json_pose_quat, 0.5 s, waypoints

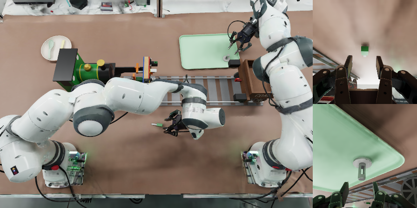R 622 -443 77, -47 53 -70, -72 -69 -4, 44. L 161 -21 49, 12 62 -78, -99 17 -2, 44. Camera -92 21 1039, 35 1 -94, 0 -100 -1
{"right": {"position": [0.622, -0.443, 0.077], "rotation": [0.168, -0.851, 0.355, 0.348], "gripper": 0.044}, "left": {"position": [0.161, -0.021, 0.049], "rotation": [0.261, -0.611, 0.718, 0.210], "gripper": 0.044}}

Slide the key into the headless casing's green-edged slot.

{"right": {"rotation": [0.170, -0.850, 0.355, 0.350]}, "left": {"position": [0.165, 0.009, 0.019], "rotation": [0.257, -0.613, 0.716, 0.214]}}
